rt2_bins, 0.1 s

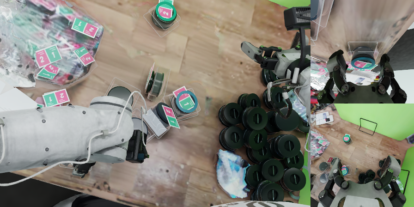R 458 -254 242, 81 9 -59, 12 -99 2, 120. L 265 129 25, 0 8 -100, -98 20 1, 96. Camera 148 201 861, 25 -28 -92, -8 -96 27

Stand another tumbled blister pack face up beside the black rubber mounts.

0 128 128 128 128 128 128 0 128 128 128 127 128 128 33
